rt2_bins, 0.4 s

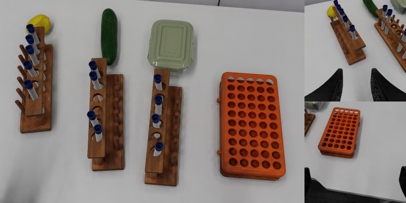R 104 -292 231, 82 10 -57, 15 -99 4, 100. L 184 282 224, 80 -12 -59, -20 -98 -8, 30. Camera 11 -25 739, 49 5 -87, 9 -100 0

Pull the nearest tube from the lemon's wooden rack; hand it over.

0 128 128 128 128 128 128 0 163 124 115 122 132 133 179
